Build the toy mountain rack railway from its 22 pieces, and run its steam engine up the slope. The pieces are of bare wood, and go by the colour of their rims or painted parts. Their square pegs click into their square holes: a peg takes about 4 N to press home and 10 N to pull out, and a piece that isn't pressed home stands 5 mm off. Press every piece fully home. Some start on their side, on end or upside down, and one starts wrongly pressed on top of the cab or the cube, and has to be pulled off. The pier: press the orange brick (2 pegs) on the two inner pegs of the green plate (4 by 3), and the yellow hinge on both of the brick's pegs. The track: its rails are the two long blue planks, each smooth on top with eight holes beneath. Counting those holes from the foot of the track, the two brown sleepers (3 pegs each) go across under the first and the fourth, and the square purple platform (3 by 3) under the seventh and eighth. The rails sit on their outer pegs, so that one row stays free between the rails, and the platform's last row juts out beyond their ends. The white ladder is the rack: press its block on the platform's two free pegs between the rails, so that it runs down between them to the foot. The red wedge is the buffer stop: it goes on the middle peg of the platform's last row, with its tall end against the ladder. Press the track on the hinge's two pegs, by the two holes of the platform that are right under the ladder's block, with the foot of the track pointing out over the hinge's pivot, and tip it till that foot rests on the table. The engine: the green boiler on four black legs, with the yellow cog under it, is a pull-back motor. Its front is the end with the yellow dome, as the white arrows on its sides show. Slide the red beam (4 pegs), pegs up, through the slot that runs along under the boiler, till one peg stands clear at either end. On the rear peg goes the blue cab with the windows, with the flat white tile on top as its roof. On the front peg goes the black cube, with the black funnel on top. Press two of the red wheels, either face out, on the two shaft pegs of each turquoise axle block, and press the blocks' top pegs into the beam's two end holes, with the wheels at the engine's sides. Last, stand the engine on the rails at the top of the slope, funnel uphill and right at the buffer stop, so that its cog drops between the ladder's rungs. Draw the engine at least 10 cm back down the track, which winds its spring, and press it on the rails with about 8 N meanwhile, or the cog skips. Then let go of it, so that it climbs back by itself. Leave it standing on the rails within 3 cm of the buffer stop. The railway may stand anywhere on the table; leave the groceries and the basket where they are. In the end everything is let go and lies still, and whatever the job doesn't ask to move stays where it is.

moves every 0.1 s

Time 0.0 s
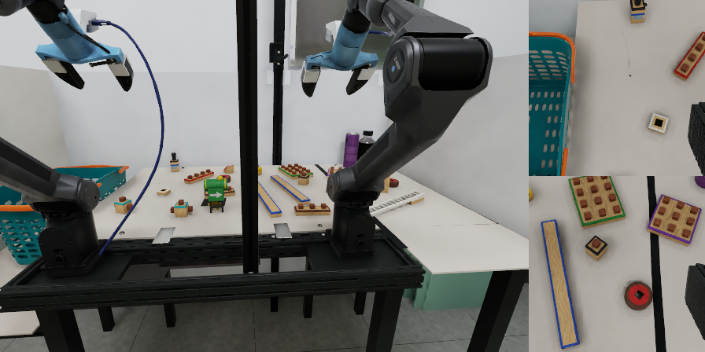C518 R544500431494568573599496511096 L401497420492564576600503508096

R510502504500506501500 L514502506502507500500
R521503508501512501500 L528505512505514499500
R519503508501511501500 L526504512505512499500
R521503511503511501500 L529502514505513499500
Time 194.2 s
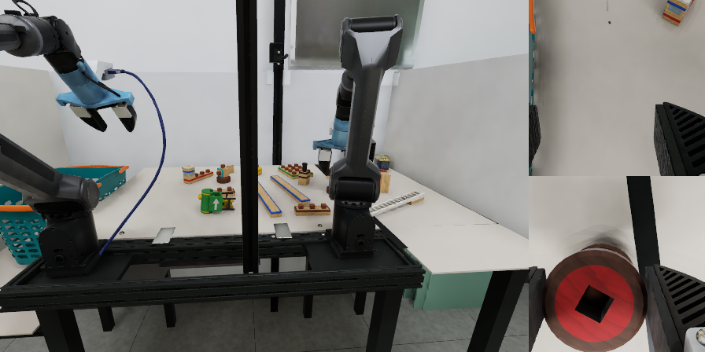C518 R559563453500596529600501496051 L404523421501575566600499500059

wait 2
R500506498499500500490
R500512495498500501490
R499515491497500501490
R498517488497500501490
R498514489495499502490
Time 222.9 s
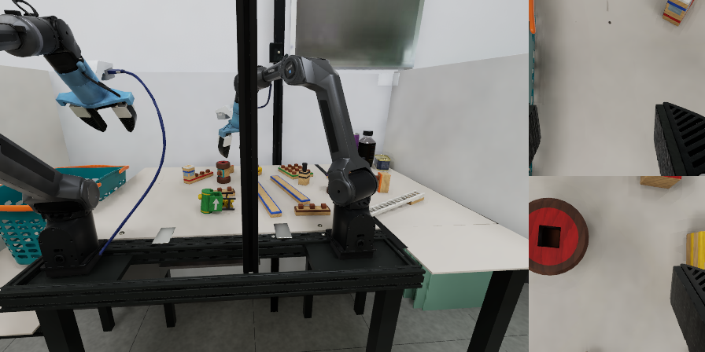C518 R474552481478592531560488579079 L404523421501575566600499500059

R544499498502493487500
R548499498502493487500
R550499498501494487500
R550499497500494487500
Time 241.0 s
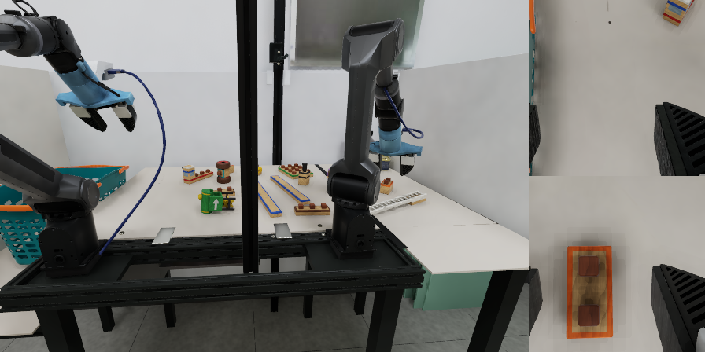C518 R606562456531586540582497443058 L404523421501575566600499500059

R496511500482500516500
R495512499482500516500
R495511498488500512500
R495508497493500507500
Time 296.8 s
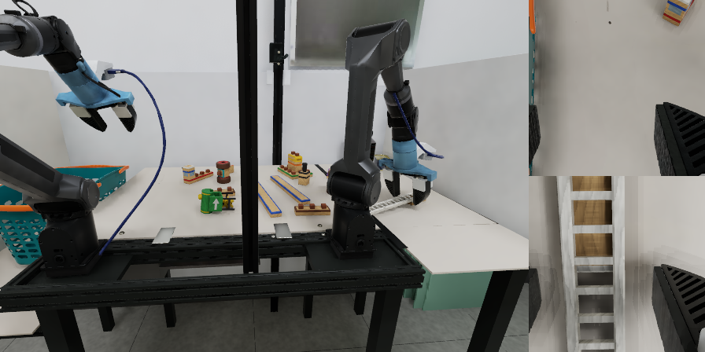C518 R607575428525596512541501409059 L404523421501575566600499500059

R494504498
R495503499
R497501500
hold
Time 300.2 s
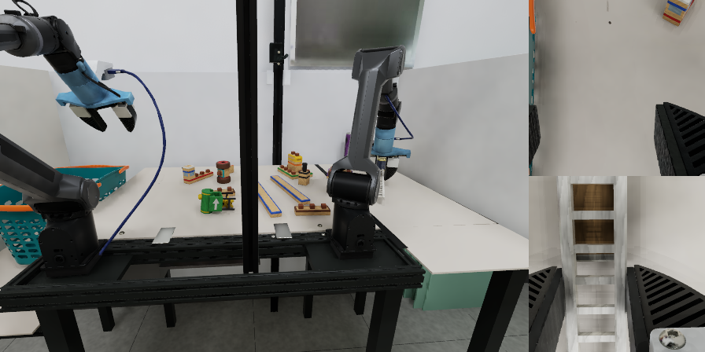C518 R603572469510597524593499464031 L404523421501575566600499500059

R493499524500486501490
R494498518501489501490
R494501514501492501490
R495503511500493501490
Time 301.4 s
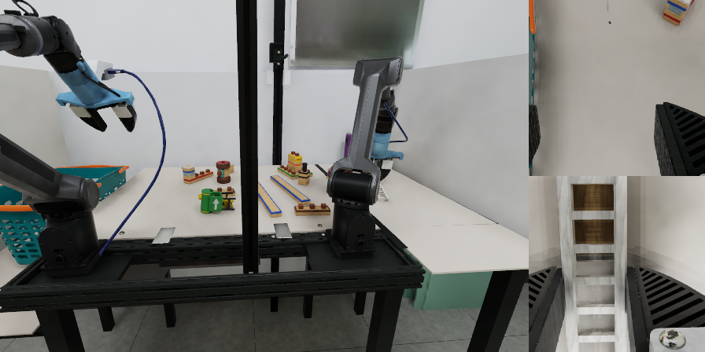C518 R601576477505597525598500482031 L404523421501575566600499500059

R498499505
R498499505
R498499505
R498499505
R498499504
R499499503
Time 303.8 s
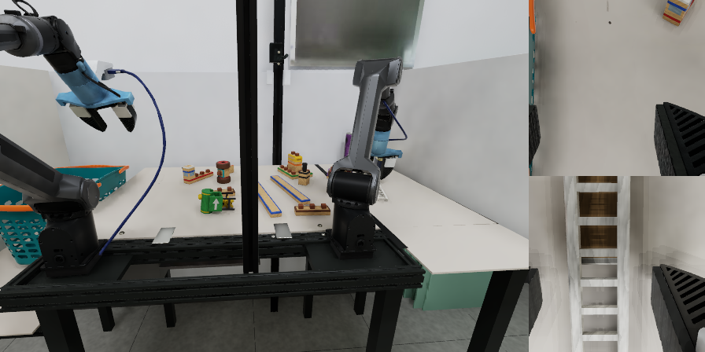C518 R600574479503596527598501483058 L404523421501575566600499500059

R493472495508505501500
R489478493512509502500
R487486491515512503500
R484490490517514503500
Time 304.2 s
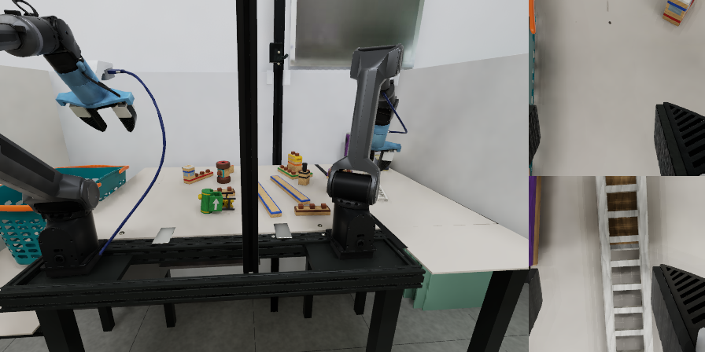C518 R596567478504593536597505477058 L404523421501575566600499500059

R482490490518515503500
R479489488518515502500
R476488487518515500500
R471488484518514499500
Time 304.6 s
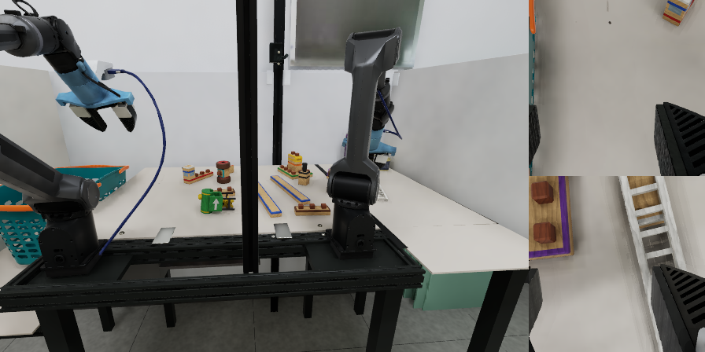C518 R588563473510583554591514462058 L404523421501575566600499500059

R468489482519514499500
R468490479518513498500
R469491477517512497500
R477493481513509497500
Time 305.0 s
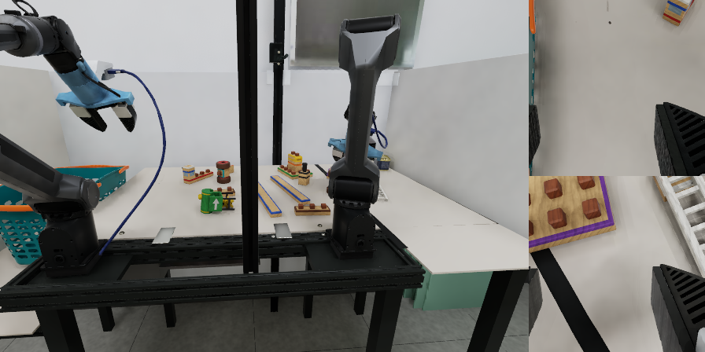C518 R576560467519571567587520454058 L404523421501575566600499500059

R478494479512508496500
R475496476512507495500
R475497474511507494500
R486499481508506495500
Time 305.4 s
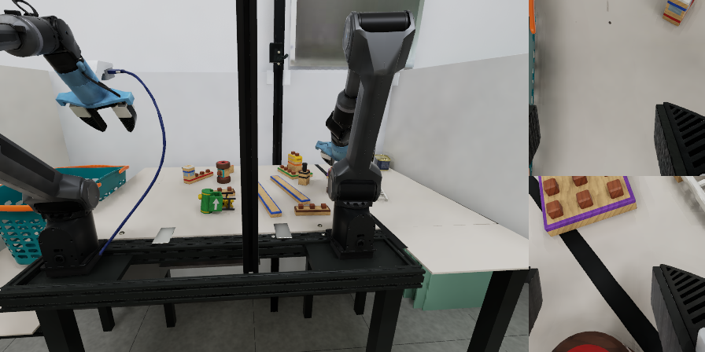C518 R566559460527562574585522451058 L404523421501575566600499500059

R492500483505504493500
R493501484503503491500
R491503483503503491500
R494503484502503491500
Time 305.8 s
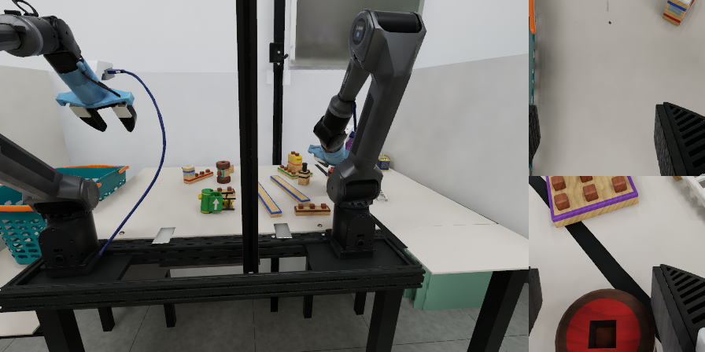C518 R562559456533556576585517451058 L404523421501575566600499500059

R497503486501503492500
R500504490500502494500
R501506491498502494500
R500509491497501492500
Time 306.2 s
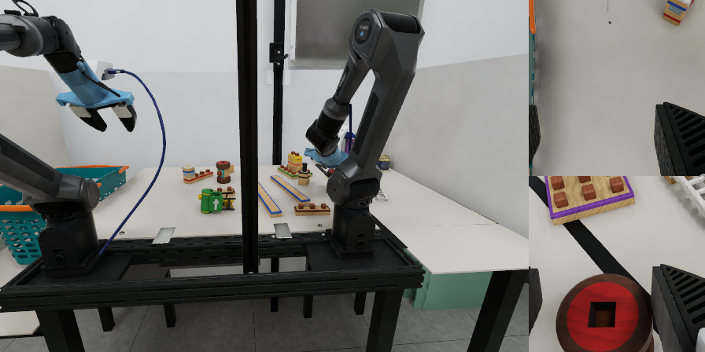C518 R560559454538553576585512449058 L404523421501575566600499500059

R500510491497501491500
R501510491496501490500
R502508491497501491500
R503505493498501494500
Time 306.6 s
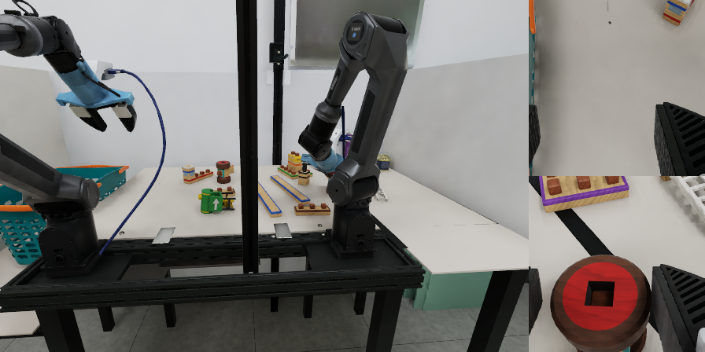C518 R559561453542552574586503449058 L404523421501575566600499500059

R504503495499501496500
R504503496
R504502496
R504502496
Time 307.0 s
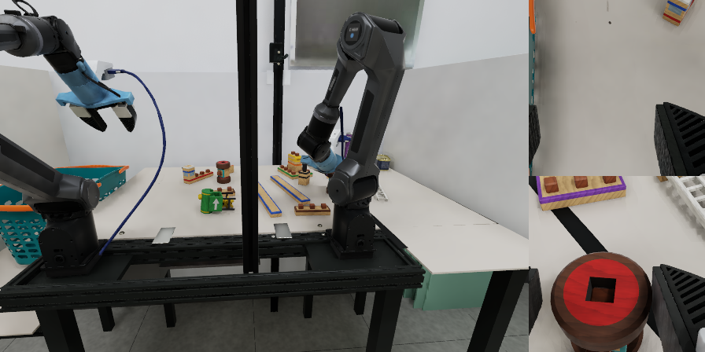C518 R559562452544551574586501449058 L404523421501575566600499500059

R503501497
R502501498
hold
hold
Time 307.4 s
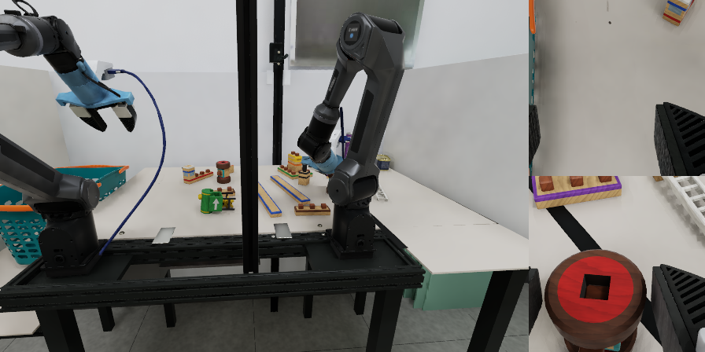C518 R560562451544551574586500449058 L404523421501575566600499500059

hold
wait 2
R500507499500501501500
R499513499
R498516499
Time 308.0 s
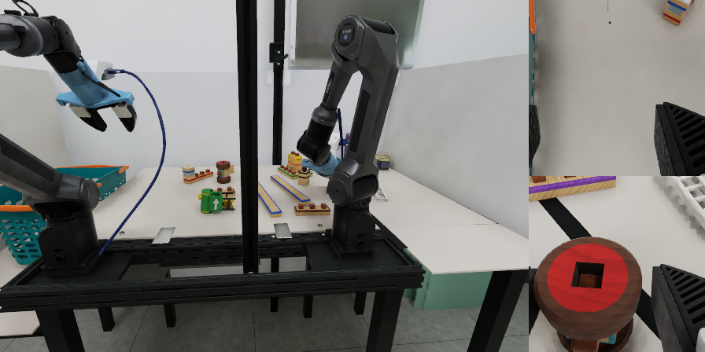C518 R560565451546552572585500447058 L404523421501575566600499500059

R497510501
R498507501
R499507502
R499508502501500500500
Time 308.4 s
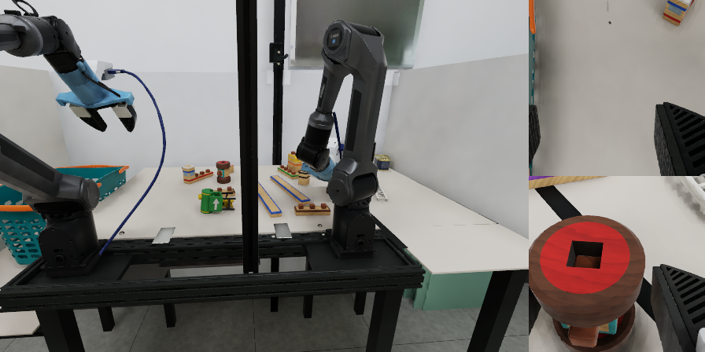C518 R560568450546552572585500447058 L404523421501575566600499500059

R499508502
R499507501
R499507501
R499505501
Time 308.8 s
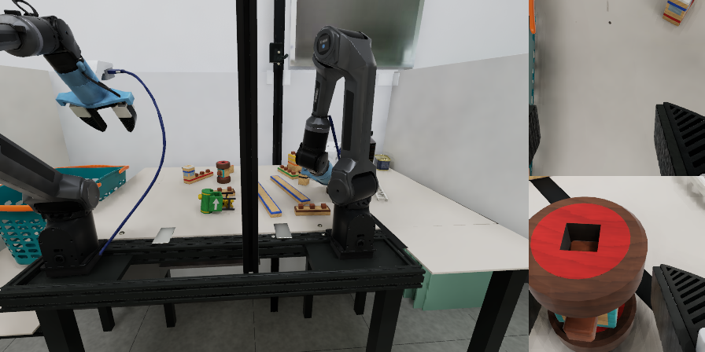C518 R560571450546551572584500446058 L404523421501575566600499500059

R499502501
hold
hold
hold
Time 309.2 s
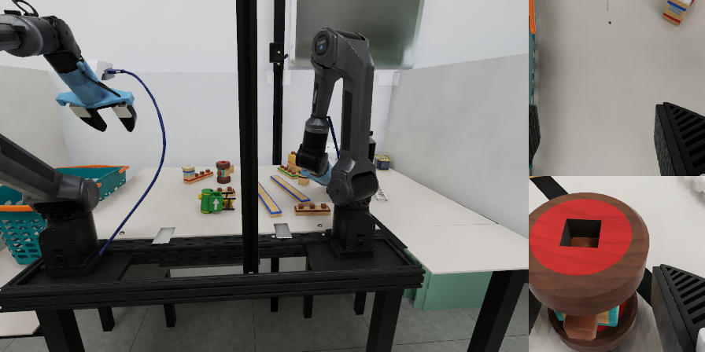C518 R560571451546551572584501446058 L404523421501575566600499500059

R499500501500499500460
R499500501500499500460
R499500501500500500460
R500500500500500500469
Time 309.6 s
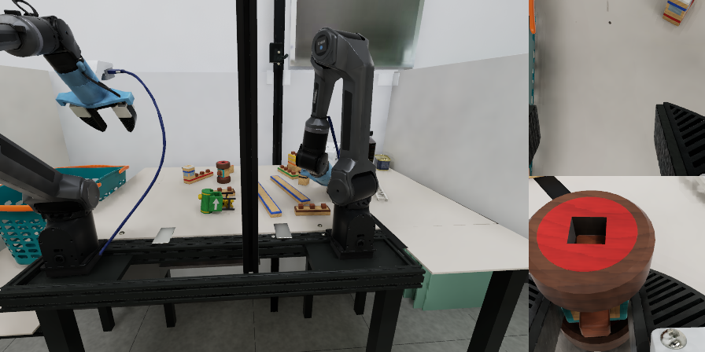C518 R560571451545551573585501447031 L404523421501575566600499500059

R500500500500500500469
R500500500500500500469
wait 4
R503492500500498503490
R505483499500495505490
R508482498497488504490
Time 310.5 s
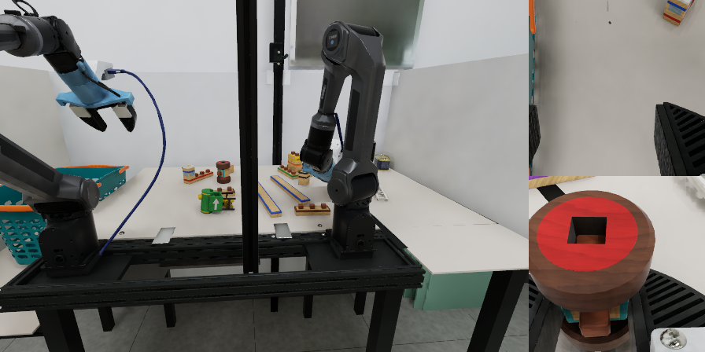C518 R561568451542552574586505449031 L404523421501575566600499500059

R510486497493482502490
R510491496490479496490
R509493496488478491490
R509495496487480486490
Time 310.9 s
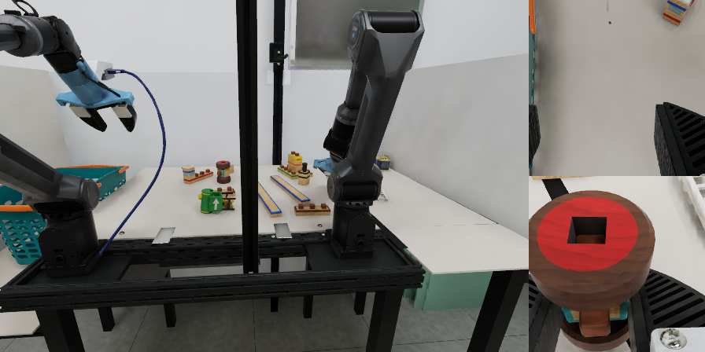C518 R566566449528560575594498466031 L404523421500575566600499500059

R510494497487481485490
R511491501488482484490
R512490502489483485490
R512490501488484484490
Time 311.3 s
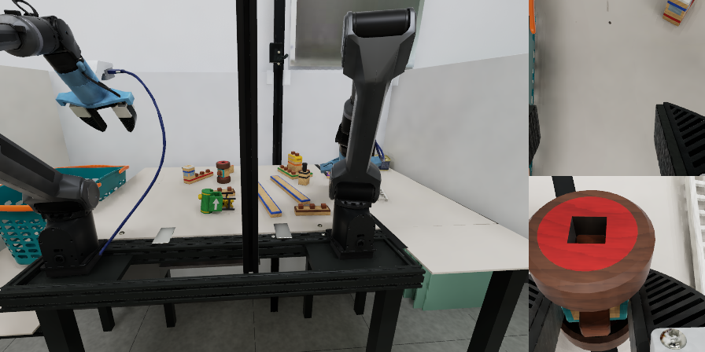C518 R569566447524567570597480486031 L404523421500575566600499500059

R512491501488484485490
R513491500487484485490
R514491500487485485490
R514491500487485485490
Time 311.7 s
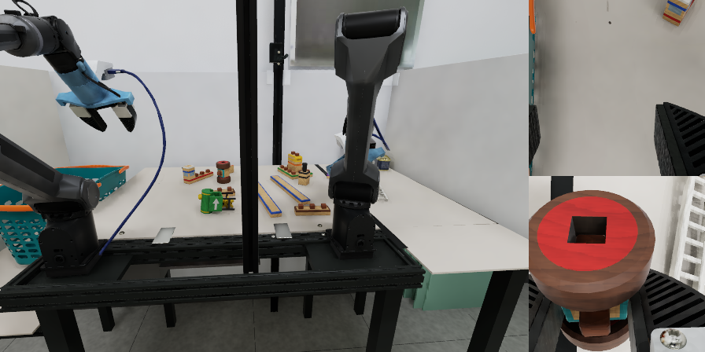C518 R573565446523574563594465507031 L404523421500575566600499500059

R513492499487485486490
R513494499486485486490
R513495498485485487490
R512495498484486487490
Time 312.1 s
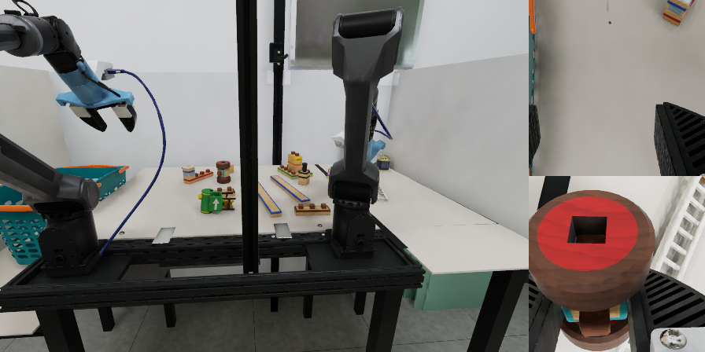C518 R576564445523580555585456529031 L404523421500575566600499500059

R512495498484485487490
R512495498485486487490
R511496498485486488490
R510496499484485488490
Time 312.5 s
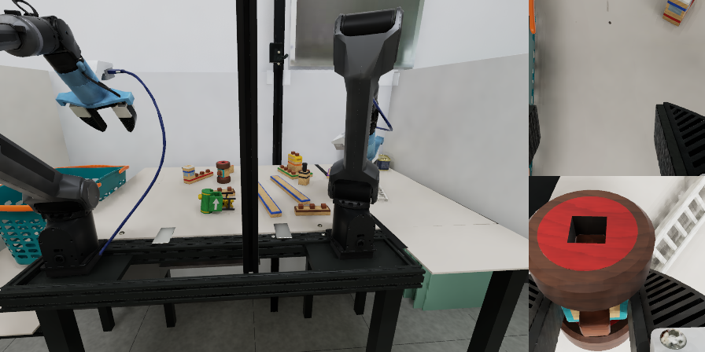C518 R580564444526586544572452550031 L404523421500575566600499500059

R510496499484485488490
R510495498484485488490
R510495498484485488490
R510495498484485488490
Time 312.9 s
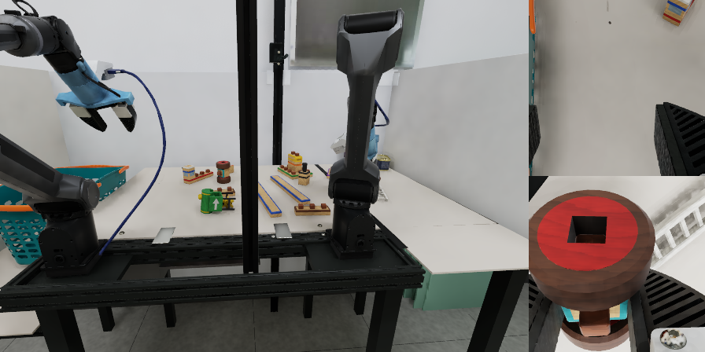C518 R582564443530589533556455569031 L404523421500575566600499500059

R510496498483485488490
R510496498483486488490
R510496497483486488490
R510495497483486487490
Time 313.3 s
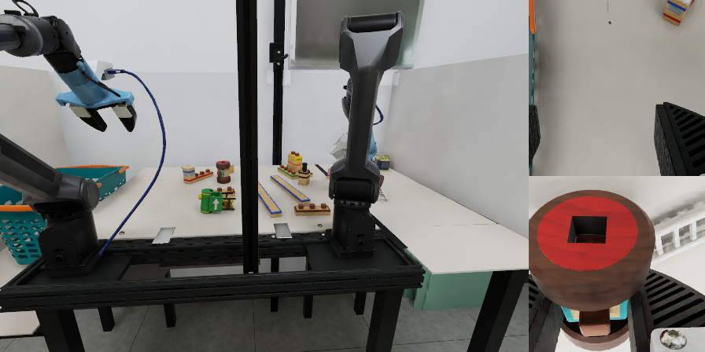C518 R585564442536591522538464585031 L404523421500575566600499500059

R510495497483486487490
R510495498483487488490
R510495497483487488490
R511495497483488488490
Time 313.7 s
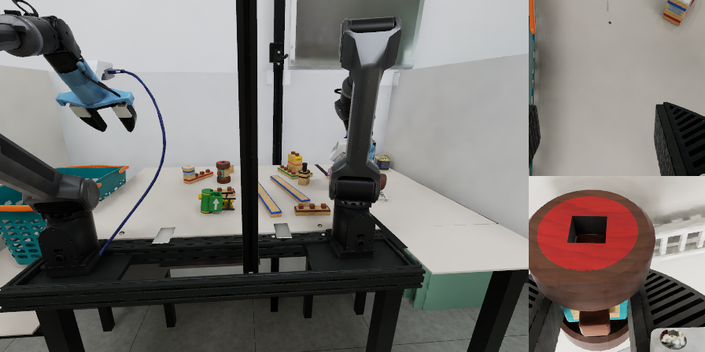C518 R587565442544589513520477595031 L404523421500575566600499500059

R513495496483490488490
R515499495487496492490
R515502495491501495490
R514503495494503498490
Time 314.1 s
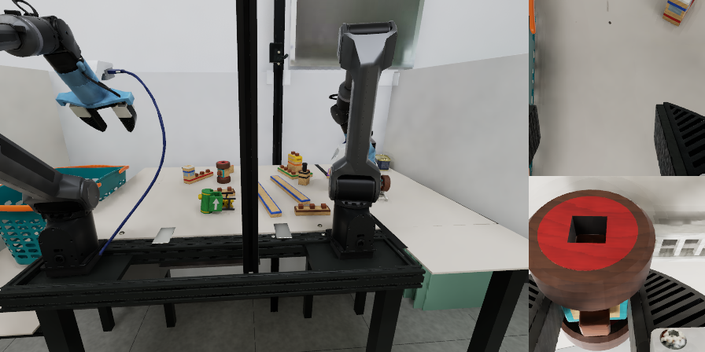C518 R590567441549587504512489599031 L404523421500575566600499500059

R513502495496504498490
R513500496497504498490
R512499496498504498490
R512499497498504499490
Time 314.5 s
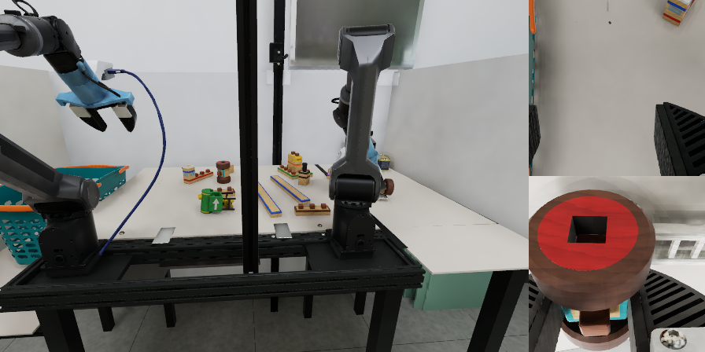C518 R592569439549587499515493599031 L404523421500575566600499500059

R512500497498505499490
R510499499499504499490
R507497500500503499490
R505496499
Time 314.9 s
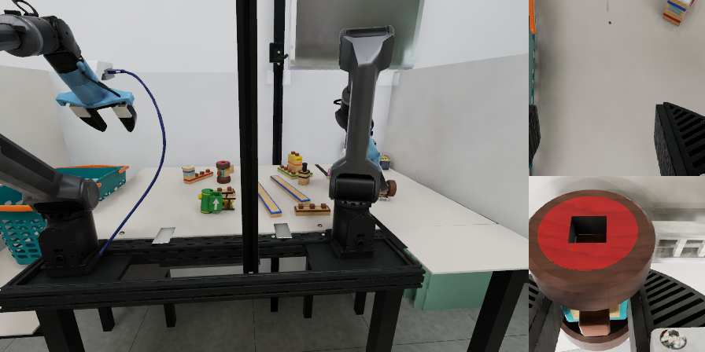C518 R594570439549587498517493598031 L404523421500575566600499500059

R505496499
R505496499
R505497499
R504496500
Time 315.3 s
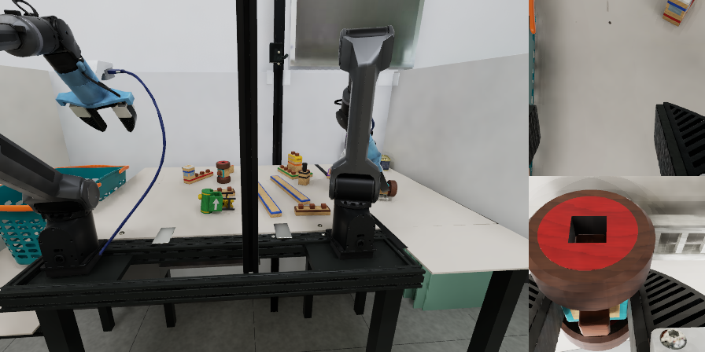C518 R594570439549587497517493598031 L404523421500575566600499500059

R502496499
R502497499
R501499498
hold
